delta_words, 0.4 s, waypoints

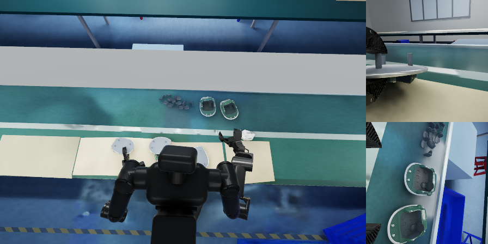R 333 1280 403, -18 58 80, 97 0 22, 105. L -461 1425 284, -31 32 89, 10 95 -31, 36. Camera 1506, 0 94 34, 100 0 0

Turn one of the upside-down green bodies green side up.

L right 1 up 6 away 1 tipaway 1 cw 1 close 36
